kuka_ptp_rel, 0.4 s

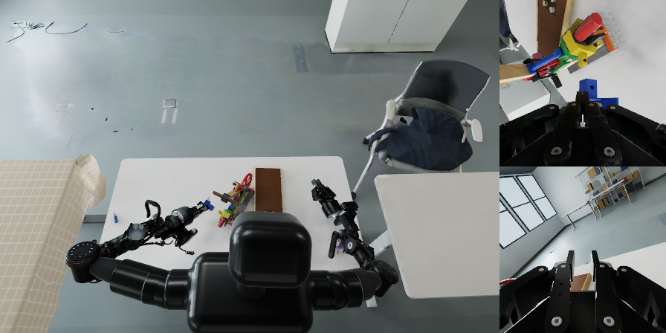R joints 17 -34 45 61 -86 -23 31, 496 -297 170, 93 37 0, 32 -80 -50, 24. L joints -37 64 -24 -115 -148 1 -18, 367 188 156, 57 -50 -65, -28 63 -73, 4. Camera -134 13 1267, 54 -1 -84, 1 -100 2

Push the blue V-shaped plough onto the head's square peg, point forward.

R: GRIP(22.9)
L: PTP_REL {A1 3.99, A2 -3.41, A3 -3.32, A4 -1.67, A5 3.12, A6 -2.68, A7 -3.09}
L: GRIP(0.0)
